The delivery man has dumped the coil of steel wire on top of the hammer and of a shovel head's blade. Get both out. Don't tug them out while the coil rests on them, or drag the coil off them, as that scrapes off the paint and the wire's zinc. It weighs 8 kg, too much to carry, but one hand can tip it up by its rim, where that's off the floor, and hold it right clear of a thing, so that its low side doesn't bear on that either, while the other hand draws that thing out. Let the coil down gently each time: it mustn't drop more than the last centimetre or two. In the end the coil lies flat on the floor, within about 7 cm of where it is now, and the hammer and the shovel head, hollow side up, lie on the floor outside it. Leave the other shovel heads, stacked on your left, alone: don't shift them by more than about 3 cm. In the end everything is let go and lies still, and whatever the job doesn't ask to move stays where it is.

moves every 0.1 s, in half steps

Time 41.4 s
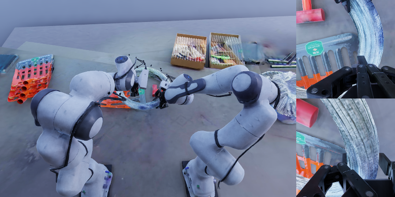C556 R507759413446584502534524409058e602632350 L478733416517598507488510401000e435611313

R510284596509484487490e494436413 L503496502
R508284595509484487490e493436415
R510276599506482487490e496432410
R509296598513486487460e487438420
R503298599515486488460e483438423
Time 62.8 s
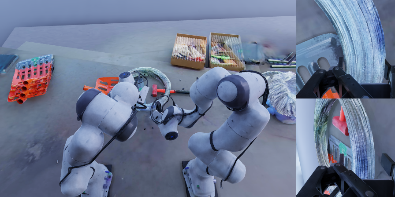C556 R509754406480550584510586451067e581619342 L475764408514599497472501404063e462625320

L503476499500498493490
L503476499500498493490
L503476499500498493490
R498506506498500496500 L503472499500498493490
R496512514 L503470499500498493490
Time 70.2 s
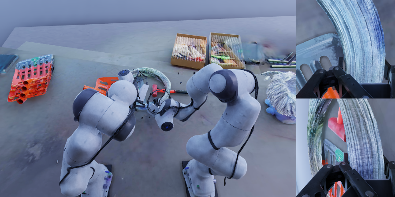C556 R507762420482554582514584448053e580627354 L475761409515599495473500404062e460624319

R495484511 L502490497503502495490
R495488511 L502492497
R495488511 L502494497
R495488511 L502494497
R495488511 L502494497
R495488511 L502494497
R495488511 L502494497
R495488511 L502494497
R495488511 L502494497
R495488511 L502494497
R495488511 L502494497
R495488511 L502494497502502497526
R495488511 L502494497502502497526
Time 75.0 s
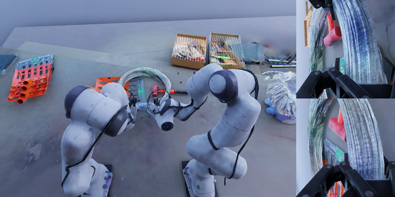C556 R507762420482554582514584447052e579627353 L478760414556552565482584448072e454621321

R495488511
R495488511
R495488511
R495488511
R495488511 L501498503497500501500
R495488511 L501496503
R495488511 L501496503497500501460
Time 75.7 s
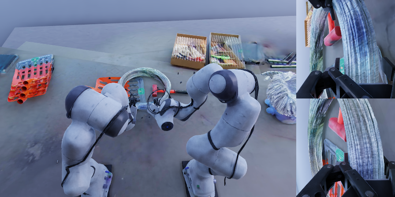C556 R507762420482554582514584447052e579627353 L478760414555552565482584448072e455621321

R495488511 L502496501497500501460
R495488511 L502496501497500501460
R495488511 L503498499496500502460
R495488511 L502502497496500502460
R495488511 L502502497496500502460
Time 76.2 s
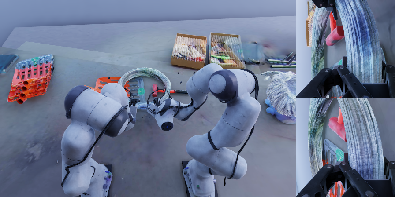C556 R507762420482554582514584447052e579627353 L478759415556551566483584449050e454621321

R495488511 L502502497496500502460
R495488511 L502502497
R495488511 L502502497
R495488511 L502502497
R495488511 L502502497
R495488511 L502502497
R495488511 L502500497
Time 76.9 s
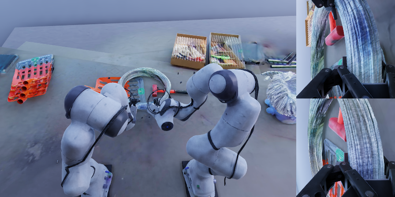C556 R507762420482554582514584447052e579627353 L478759415555552565483584449050e454621321

R495488511 L502500497
R495488511 L502500497
R495488511 L502500497
R495488511 L502500497
R495488511
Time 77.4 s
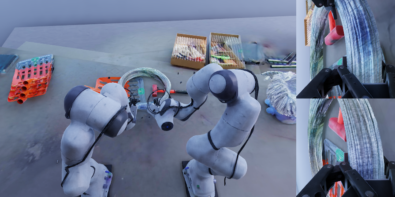C556 R507762420482554582514584447052e579627353 L478759415555552565483583448050e454621321

R495488511
R495488511
R495488511
R495488511
R495488511
R495488511
R495486511 L503496499
R495484511 L503492502
R496482514 L504488505
R496478514 L504482509503500499490
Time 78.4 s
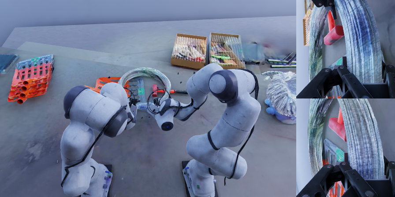C556 R507762420482554582514584447052e580627353 L478759415554553565482583446050e454621321

R498476515 L504478512
R498476515 L506476513
R498476515 L505474515506500499490
R498476515 L506474516507500497490
R498478515 L506476516507500497490
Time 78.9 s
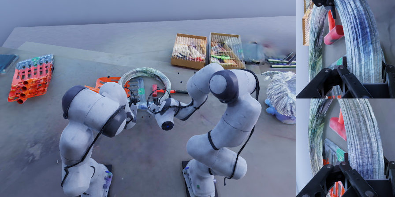C556 R507761420482555582514584447052e580626352 L478758415554554565482582446050e453620320

R498478515 L506476516507500497490
R498480515 L506476516508502498490
R498480515 L506476516508502498490
R498480515 L506478516508502498490
R498480515 L506478516508502498490
R498480515 L506478516507502497490
R498480515 L508478514507502497490
R499482516 L508478514507502497490
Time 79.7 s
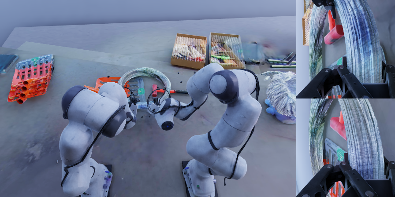C556 R506761420482554582514584447052e580626352 L478758415554554565482582446050e453620320

R500482514 L508480514507502497490
R500482514 L509480513507502497490
R500484514 L509480513507500497490
R500484514 L509480513507500497490
R500484514 L509482513507500497490
R500484514 L509482513507502497490
R500484514 L509482513507500497490
R500484514 L509482513507502497490
R500484514 L509482513507502497490
R500486514 L509482513507502497490
R500486514 L509482513507502497490
R501478517 L511476516507502497490
R500472522506502502490 L513470520509502496490
R499464528508502503490 L514460526509502496490
R498456532508502503490 L518452531512502496490
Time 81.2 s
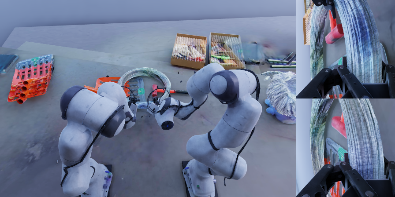C556 R506759420481554582514584448052e579625351 L478757415554554565482582446050e452619320

R500450538510504504490 L522444536512502496490
R501446543511504505490 L525440539513502494490
R501446546511504505490 L529438540513502494490
R503448547511504505490 L532440542513504494490
R503452547511506505490 L536442540513504494490
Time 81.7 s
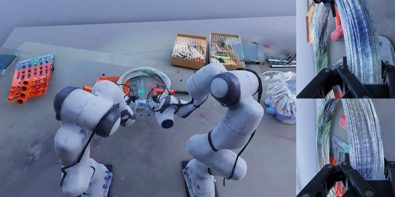C556 R505754422480552583514585450050e578622347 L477752417553553567483583447050e448617319

R505456548510506504490 L538444541513506494490
R505458548508506505490 L541444540515506495490
R505460548508506505490 L542442541516506494490
R505458551508506505490 L544440542516506494490
R504458553508506505490 L545438545516506494490
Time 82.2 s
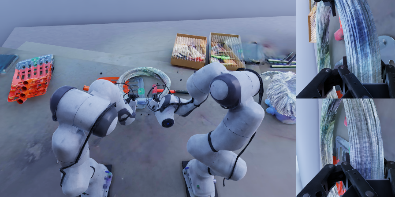C556 R505751423480551584514586451048e577620344 L476750419553552567484584448049e446616318

R504456553506506506490 L545436545512506496490
R506454554503508507490 L546434546509506496490
R506452554498508506490 L546430546506508494490
R505448555497506505490 L545428548503508495490
R507444556495506504490 L547426549500506493490
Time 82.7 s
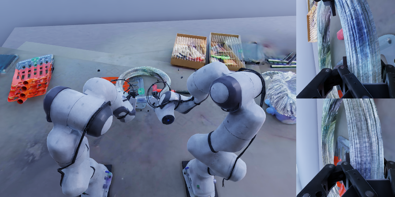C556 R505747424480553582513585448048e576618340 L476746420552555566483582446049e442614317

R507442559492506502490 L546424551498506492490
R507440559490506501490 L545422552498504489490
R508438562488504500490 L544422554496504488490
R506436565487504499490 L543420556494502487490
R506434568485504498490 L541418559491502485490
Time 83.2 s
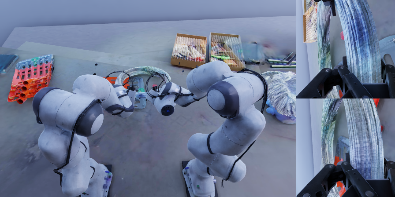C556 R504740427481561577514580441048e572614333 L476739423553559561484577439049e435612316

R505434570483504496490 L540418561491502485490
R506432573483502496490 L540418564489500484490
R508434574481500497490 L540418564489500484490
R508436574481500497490 L539420565486498484490
R508436574482500498490 L537420564486498484490
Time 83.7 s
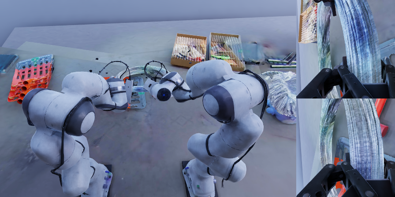C556 R503730432486571569518570431048e568612328 L474729429556563554487571430049e429611315

R508436574482498498490 L536422563486496481490
R509440572482498498490 L535426560486496481490
R510444570484498499490 L537428557485496483490
R513452565486498500490 L538434553486496484490
R517458563487498501490 L540440549486498484490
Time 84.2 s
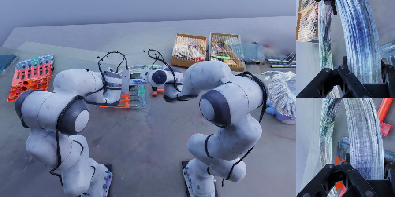C556 R501721438489579561522562424048e565611324 L472721435557566549491564424049e424610315

R519464560487498501490 L542446546486498484490
R520466558489498502490 L541448543486498484490
R520470553491498504490 L544452540488498485490
R522474552491500504490 L542456539490498486490
R520476551490500505490 L538458536491500487490
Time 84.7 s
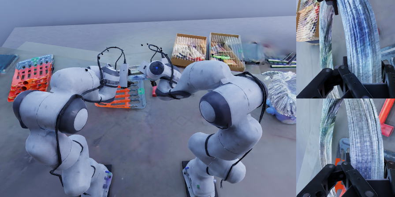C556 R500716441492582556523557421048e564611323 L471717438559567545493560420048e423610315

R517478551491500506490 L537460535491500487490
R514476552490500508490 L535462534490500489490
R514476552490498508490 L535464534490500489490
R500500500500500500490 L500500500500500500490
R500500500 L500500500500500500490
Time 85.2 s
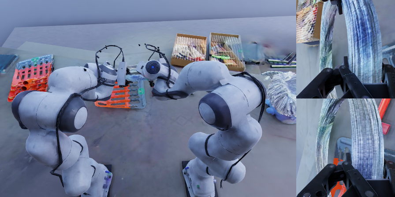C556 R498716438495583555522555419046e563610323 L469716438560568542490558419047e423610315

R510504506 L511502498
R518498521 L523500498500494496490
R526492533503494499490 L535498501499494494490
R531486544504492498490 L540488509500492493490
R539488546506492499490 L544480516501492491490
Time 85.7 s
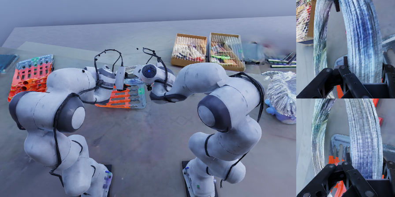C556 R494720433495585553519553417047e562610321 L465722433559570540487557419047e421610315

R541484555506490499490 L550480515501492491490
R545478567507488497490 L559476519500490488490
R553482569508490498490 L568476520502490489490
R550476577508486498490 L569478518502490489490
R547470587509484501490 L564472522502490489490
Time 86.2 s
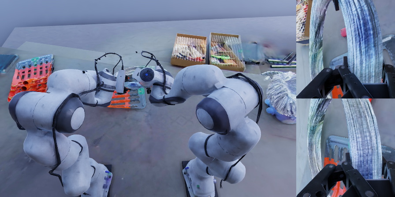C556 R495723429499585552519552416047e560610320 L466725430559571540487557419048e421610315

R545476581508484503490 L565476520502492489490
R546472591508484505490 L571476519503492488490
R549464602508482505490 L573470527503490488490e537504505
R549462609506482509490e591516577 L575464536503492488490
R547458620506480513490e600520585 L575458543501492487490
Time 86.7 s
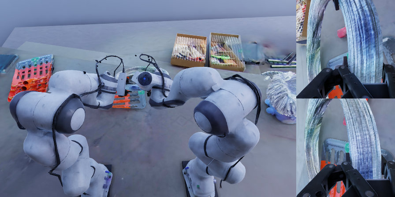C556 R496725426504585553519552417048e558610318 L467728427559571540488556418048e421610314

R548452633505476515490e614522596 L576450551501490484490
R500500500500500500490 L500500500500500500490
R500500500500500500490 L500500500
R498504489
R500500496 L505494503
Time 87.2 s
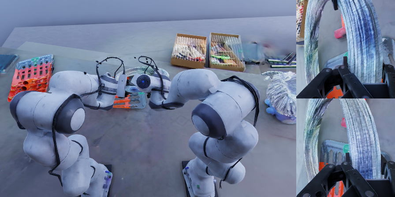C556 R496726424506584554520552417048e556610316 L467730425559571539486556418048e421610314

R501496506 L508490510
R503492514 L509486515
R499490509 L504486512
R499488516 L504484517500494496490
R498486522497496505490 L504482519502494497490
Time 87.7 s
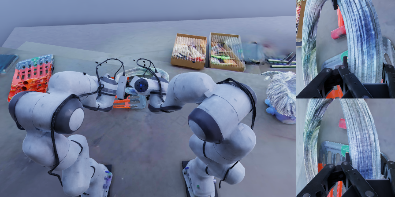C556 R496728422508583555519553417048e553610314 L467731423559572538485555418048e421610314

R494488513497496505490 L503482521502494497490
R490488505497496505490 L503482521502494497490
R486490496497496505490 L503482521502494497490
R487490499497496505490 L503480521502494497490
R486490503497496505490 L505480522500494496490
